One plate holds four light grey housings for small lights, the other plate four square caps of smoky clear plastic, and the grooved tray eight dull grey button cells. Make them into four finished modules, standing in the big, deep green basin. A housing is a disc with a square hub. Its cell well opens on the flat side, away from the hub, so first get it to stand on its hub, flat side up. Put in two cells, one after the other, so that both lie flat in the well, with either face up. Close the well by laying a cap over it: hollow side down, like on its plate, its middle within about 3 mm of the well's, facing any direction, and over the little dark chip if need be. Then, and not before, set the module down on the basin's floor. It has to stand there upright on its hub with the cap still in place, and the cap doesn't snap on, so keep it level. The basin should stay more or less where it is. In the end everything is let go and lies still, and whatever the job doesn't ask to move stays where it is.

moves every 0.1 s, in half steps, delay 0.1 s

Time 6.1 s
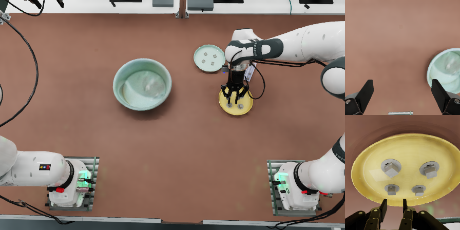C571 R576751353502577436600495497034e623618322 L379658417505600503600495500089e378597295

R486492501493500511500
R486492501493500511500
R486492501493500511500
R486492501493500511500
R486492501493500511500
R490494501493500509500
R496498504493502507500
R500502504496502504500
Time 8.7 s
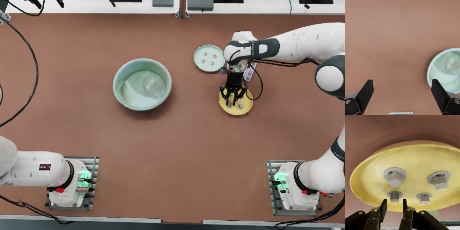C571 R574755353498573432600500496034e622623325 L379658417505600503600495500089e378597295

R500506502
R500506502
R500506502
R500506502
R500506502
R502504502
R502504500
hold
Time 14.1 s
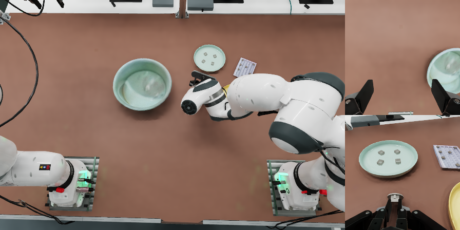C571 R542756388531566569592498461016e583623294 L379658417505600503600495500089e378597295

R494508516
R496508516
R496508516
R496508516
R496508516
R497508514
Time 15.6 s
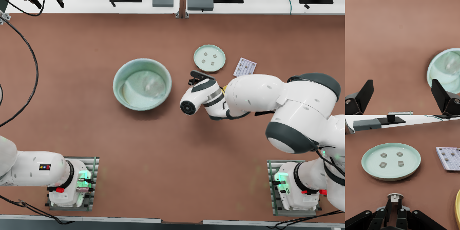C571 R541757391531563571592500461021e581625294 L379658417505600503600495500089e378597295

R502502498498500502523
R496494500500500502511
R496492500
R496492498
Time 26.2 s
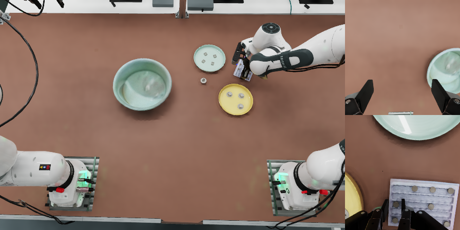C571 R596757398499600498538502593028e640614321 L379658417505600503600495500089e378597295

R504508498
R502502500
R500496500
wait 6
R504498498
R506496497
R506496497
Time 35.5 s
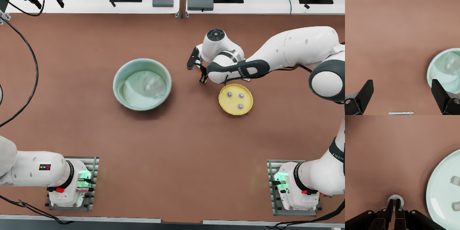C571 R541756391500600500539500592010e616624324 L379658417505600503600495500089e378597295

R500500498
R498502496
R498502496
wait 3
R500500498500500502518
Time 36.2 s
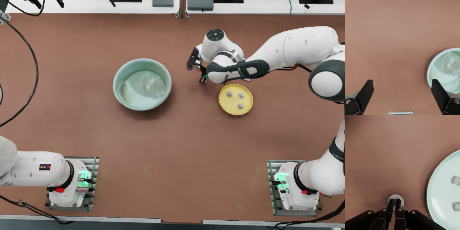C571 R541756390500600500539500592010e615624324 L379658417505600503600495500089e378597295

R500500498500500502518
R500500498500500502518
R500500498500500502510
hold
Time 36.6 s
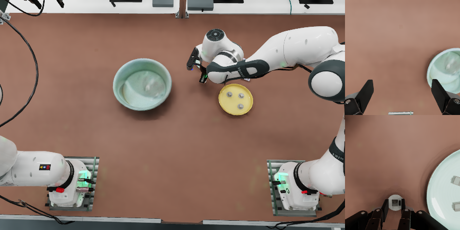C571 R541756390500600500539500592028e615624324 L379658417505600503600495500089e378597295

hold
hold
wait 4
R504478498
R508456499
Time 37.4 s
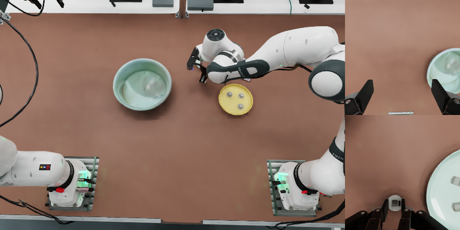C571 R541756391500600500539500592028e616624324 L379658417505600503600495500089e378597295

R555444517
R601438534
R654450547
R686464552
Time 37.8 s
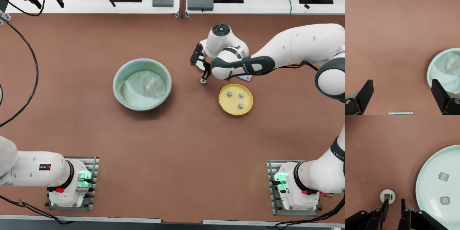C571 R547751395498600502539499592028e620622324 L379658417505600503600495500089e378597295

R692476549
R682484546
R653488539
R627488533
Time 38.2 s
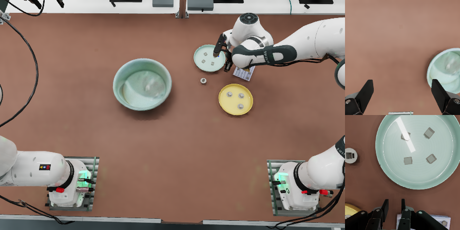C571 R576749406500600501539500592028e632618323 L379658417505600503600495500089e378597295

R588496521
R561502512
R530510501
R511518495
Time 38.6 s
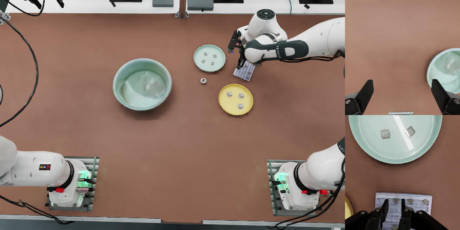C571 R591750411500600500539500592028e638617324 L379658417505600503600495500089e378597295

R501524494
R496526498
R498526500
R498524504
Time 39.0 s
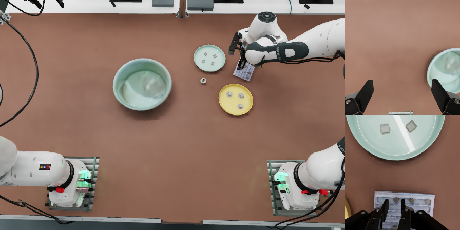C571 R592753410499600500539500592028e638618324 L379658417505600503600495500089e378597295

R500518504
R499514506
R499510506
R499508506
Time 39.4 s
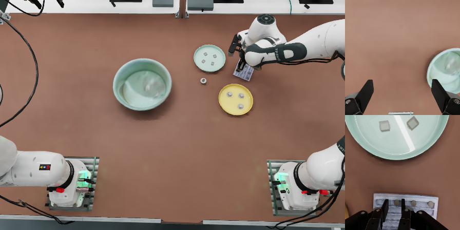C571 R592756409498600500539501592028e638619325 L379658417505600503600495500089e378597295

R499506508
R501504508
R501502508
R501502508
R501502508
R501502508
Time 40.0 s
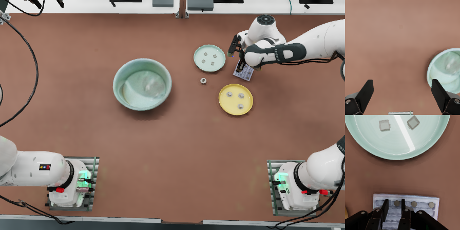C571 R592757409498600500539501592028e638620326 L379658417505600503600495500089e378597295

R499500508
R497498508
R497498506
R500498504
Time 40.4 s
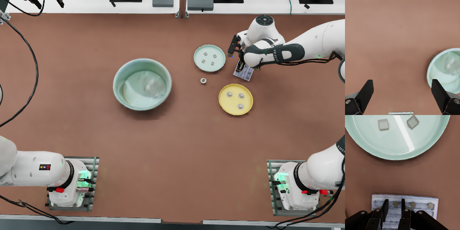C571 R591757410499600500539500592028e637620326 L379658417505600503600495500089e378597295

hold
hold
hold
hold
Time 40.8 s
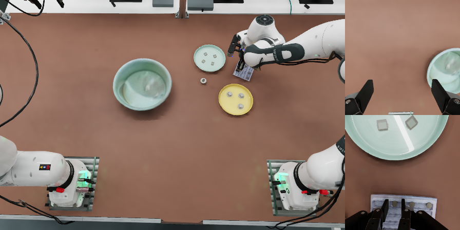C571 R592757410500600501539500592028e637620326 L379658417505600503600495500089e378597295

hold
hold
hold
hold
hold
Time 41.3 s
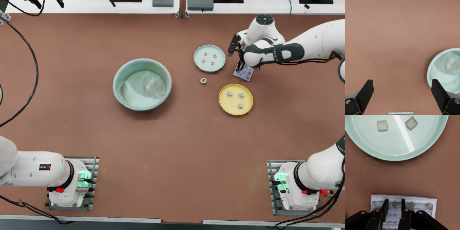C571 R591757410499600500539500592028e637620326 L379658417505600503600495500089e378597295

hold
hold
R500500500500500500472
R500500500500500500472
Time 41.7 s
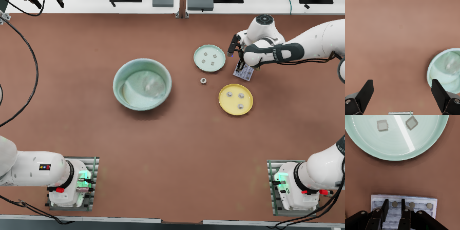C571 R592757410499600500539500592028e637620326 L379658417505600503600495500089e378597295

R500500500500500500473
R500500500500500500487
R500500500500500500490
R500500500500500500490
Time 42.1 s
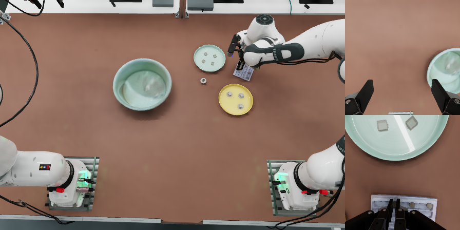C571 R592757410499600500539500592010e637620326 L379658417505600503600495500089e378597295

R500500500500500500490
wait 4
R496480498
R492458495
R450452477
R410448455
R366458431
R341470416
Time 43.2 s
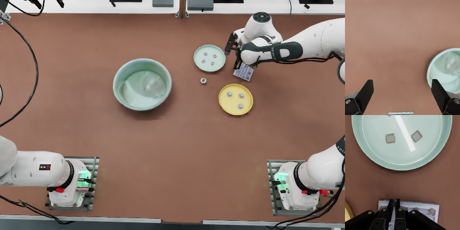C571 R584753409498600499538501593010e634619325 L379658417505600503600495500089e378597295

R338480412
R346486414
R372486431502504496490
R393488447502504496490
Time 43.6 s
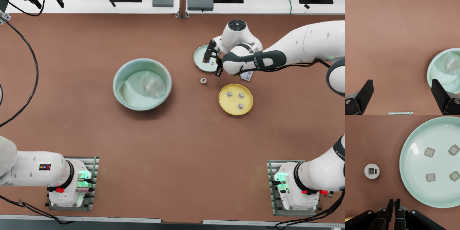C571 R557751395498600499537502593010e624618322 L379658417505600503600495500089e378597295

R427498467502506496490
R450510481502506498490
R476514496502506498490
R495514506
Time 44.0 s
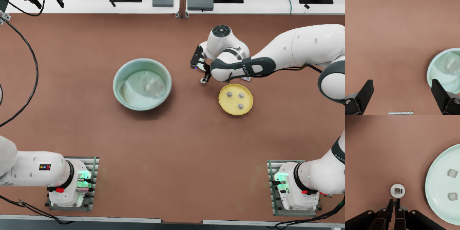C571 R544750388499600499537502593010e618619321 L379658417505600503600495500089e378597295

R503508510502504498490
R505504513504504498490
R505500511504504498490
R505500509504504498490
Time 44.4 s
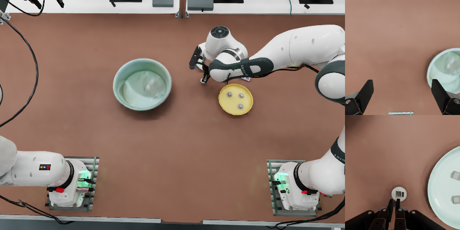C571 R543752388499600498537502593010e617620321 L379658417505600503600495500089e378597295

R505500509504504498490
R505500507504504496490
R505500507504504496490
R507500507504504496490
R505500507504504498490
R505500507504504498490
R505500507504504498490
R505500509504504498490
R505500507504504498490
R505500507
R505500507
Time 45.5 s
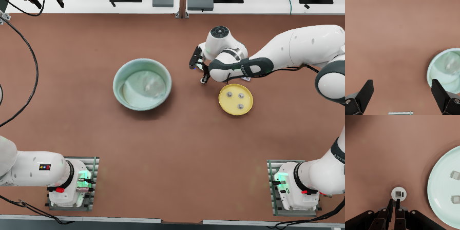C571 R543752388499600498538502593010e617620321 L379658417505600503600495500089e378597295

R505500507
R505500507
R505500507
R504500504
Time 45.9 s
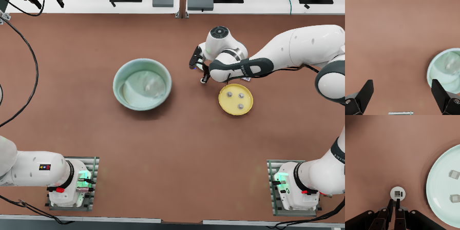C571 R543752389500600499538501592010e617620321 L379658417505600503600495500089e378597295

hold
hold
hold
hold
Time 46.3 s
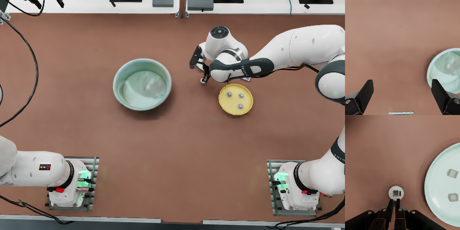C571 R544752389500600500539500592010e617620321 L379658417505600503600495500089e378597295

hold
hold
hold
hold
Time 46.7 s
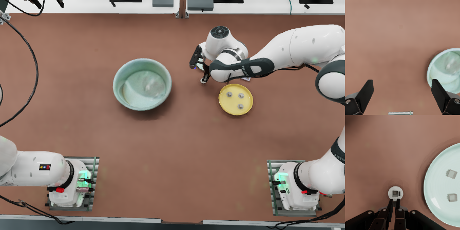C571 R544751390500600500539500592010e617620322 L379658417505600503600495500089e378597295

hold
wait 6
R494502501
R487506505
R483512508
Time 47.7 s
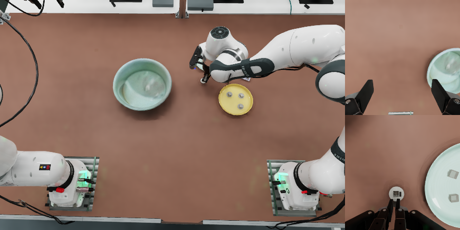C571 R544752389499600500539501592010e617620322 L379658417505600503600495500089e378597295

R477518510
R479518512
R481518512
R483514512
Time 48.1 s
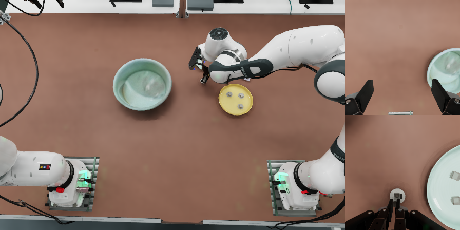C571 R543754389499600499539501592010e617621323 L379658417505600503600495500089e378597295

R487510513
R489506511
R489504511
R489502511
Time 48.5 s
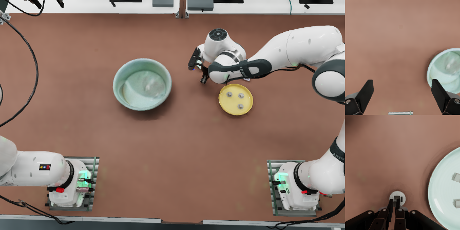C571 R542755389499600499539501592010e617623323 L379658417505600503600495500089e378597295

R489504511
R489504511
R489504511
R489504511
R491504511
R493504509
R497504508
R501502506
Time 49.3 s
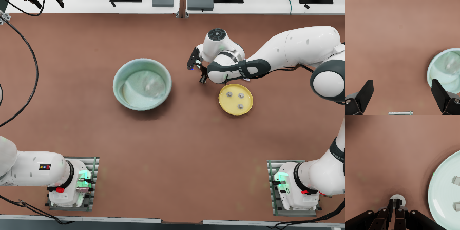C571 R541755390498600500539501592010e616623324 L379658417505600503600495500089e378597295

R502500504
R504500504
R504500504
R504500504
R504500504
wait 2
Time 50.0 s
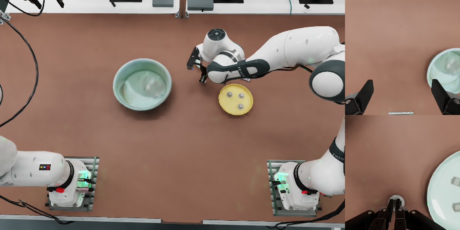C571 R541755390499600500539501592010e616624324 L379658417505600503600495500089e378597295

hold
hold
hold
hold
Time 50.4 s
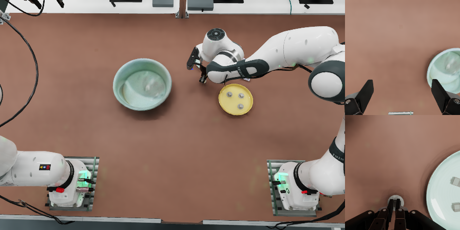C571 R541755391499600500539500592010e615624324 L379658417505600503600495500089e378597295

hold
hold
R500500498500500500518
R500500498500500500518
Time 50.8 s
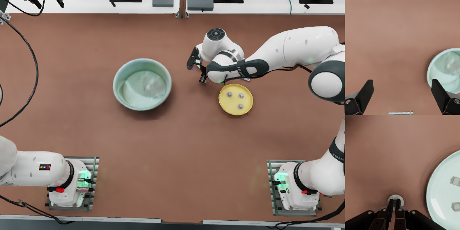C571 R541755390500600500539500592010e615624324 L379658417505600503600495500089e378597295

R500500498500500500518
R500500498500500500510
hold
hold
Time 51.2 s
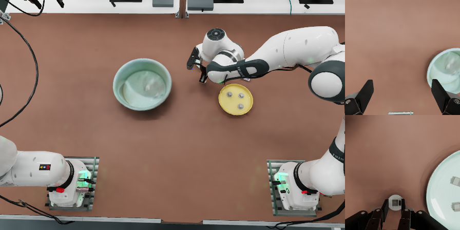C571 R541755390500600500539500592028e615624324 L379658417505600503600495500089e378597295

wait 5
R502480502500498500500
R502460504
R522452540500494500500
R541446576500490500500
R561454611498486500500
R573470632498486502500
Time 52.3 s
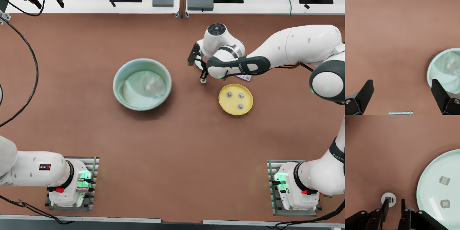C571 R544751396501600501537499593028e616624324 L379658417505600503600495500089e378597295

R566492625496486504505
R549512611495486506505
R524532579495486508505
R507540553495488508500
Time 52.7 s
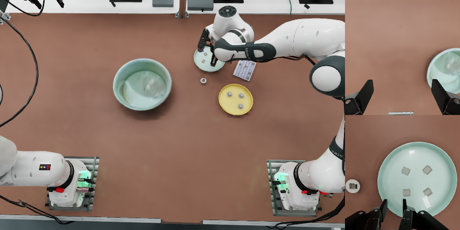C571 R556748414503600502532497595033e620628328 L379658417505600503600495500089e378597295

R495530530495490506500
R492516515495492506500
R493502509498494504500
R493494507498494504500
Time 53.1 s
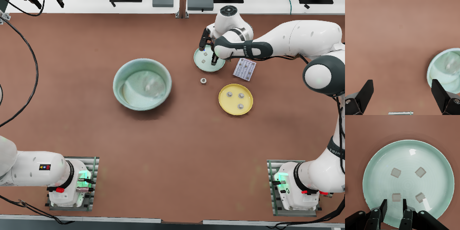C571 R557753419501600500530499595033e620634332 L379658417505600503600495500089e378597295

R494492503498494504500
R494492503498494504500
R494494501498494504500
R494494501498494504500
R494494501498494504500
R494494501498494504500
R494494501498494504500
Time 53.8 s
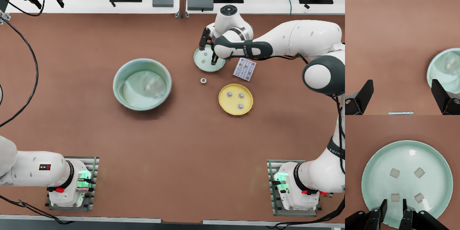C571 R557753419501600501529499596033e620634332 L379658417505600503600495500089e378597295

R494496501
R494496499
R494500497
R496502498
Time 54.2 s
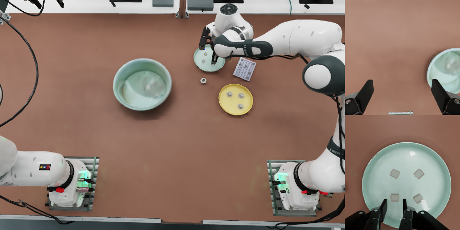C571 R556752420501600501527499596033e620634332 L379658417505600503600495500089e378597295

R496502498
R496502498
R496502498
hold
hold
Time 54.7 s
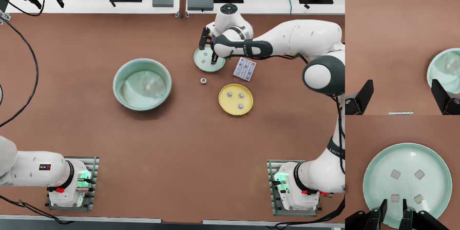C571 R556752419500600500527500596033e620634332 L379658417505600503600495500089e378597295

hold
hold
hold
hold
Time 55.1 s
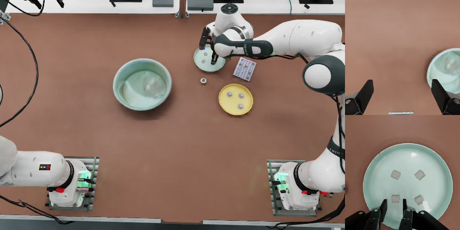C571 R556752419499600500527501596033e620634332 L379658417505600503600495500089e378597295

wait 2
R500508498500494498500
R498518498500490498500
R498526498500490498500
R498530500502494498500
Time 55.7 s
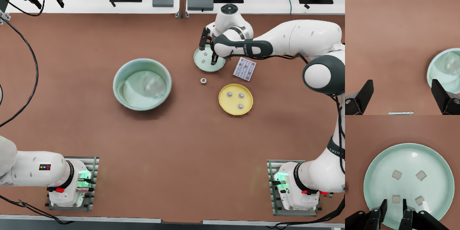C571 R556753419499600499525501597033e620635332 L379658417505600503600495500089e378597295

R500526504
R499522508
R499516510
R499510512506498499500
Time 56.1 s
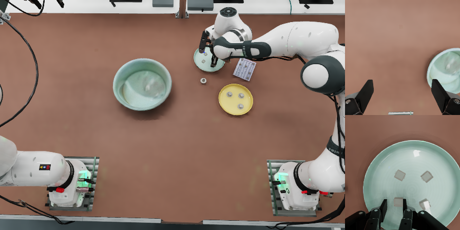C571 R556757418499600497524503597033e620636333 L379658417505600503600495500089e378597295

R499506512506498499500
R501504514506498499500
R501504512506498499500
R501504512506498499500
R501504510506498499500
R501504510506498499500
R501504510506498499500
R501504510506498499500
R501504510506498499500
